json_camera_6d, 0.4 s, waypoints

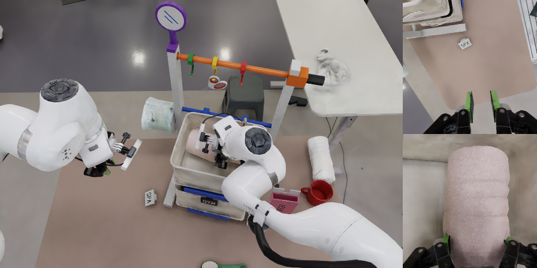R 59 52 1083, -25 10 96, 22 -96 15, 68. L -267 93 882, 2 52 85, -25 83 -50, 30. Camera 1233, 0 -55 -84
{"right": {"position": [0.059, 0.052, 1.083], "rotation": [-0.945, -0.248, -0.215, 0.217, -0.964, 0.154], "gripper": 0.068}, "left": {"position": [-0.267, 0.093, 0.882], "rotation": [0.968, 0.202, -0.151, -0.251, 0.828, -0.501], "gripper": 0.030}}

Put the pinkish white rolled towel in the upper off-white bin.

{"right": {"position": [0.059, 0.054, 1.092], "rotation": [-0.944, -0.250, -0.217, 0.222, -0.964, 0.147], "gripper": 0.029}, "left": {"position": [-0.267, 0.093, 0.882], "rotation": [0.968, 0.202, -0.151, -0.252, 0.828, -0.501], "gripper": 0.029}}
